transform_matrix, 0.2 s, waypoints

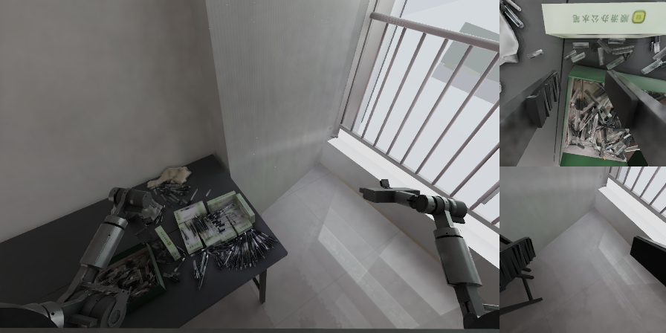R 702 -503 236, 73 2 -68, 1 -100 -2, 96. L 548 474 138, 4 3 -100, -74 -67 -5, 43. Base. Camera 58 -1 1055, 70 3 -72, 1 -100 -3
right matrix: 0.685 0.012 0.729 0.702 -0.009 -1.000 0.024 -0.503 0.729 -0.023 -0.684 0.236; gripper: 0.096
left matrix: 0.674 -0.738 0.037 0.548 -0.739 -0.673 0.033 0.474 0.001 -0.050 -0.999 0.138; gripper: 0.043
base: 0.000 0.000 0.000

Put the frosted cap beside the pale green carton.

left matrix: 0.665 -0.746 0.037 0.546 -0.747 -0.664 0.034 0.474 0.000 -0.050 -0.999 0.142; gripper: 0.042
base: 0.000 0.000 -0.001
